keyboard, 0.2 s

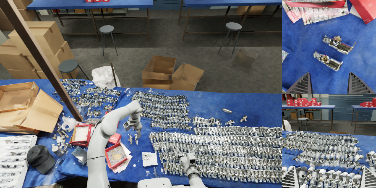R 271 1101 412, -6 36 93, 100 0 7, 119. L -66 1203 551, 3 100 -8, -54 8 84, 70. Camera 1301, -2 77 63, 100 3 0

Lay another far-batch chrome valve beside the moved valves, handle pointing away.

L> d9 r3 w5 i2 q8 z2
